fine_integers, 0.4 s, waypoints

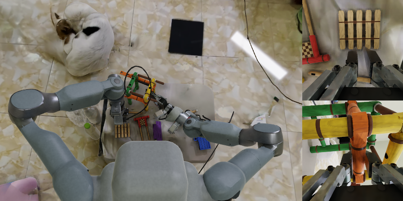R 484 6 126, 66 75 7, -3 -7 100, 20. L 345 144 35, -25 -2 -97, -6 100 0, 13. Camera -4 -2 1285, 35 -1 -94, -1 -100 0
48379,553,12560,6747,17296,18760,1984,34541,14385,3487,795,-28871,148,1257

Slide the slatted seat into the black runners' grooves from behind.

48393,550,12567,6761,17314,18750,836,33966,14419,1368,809,-28841,133,1317
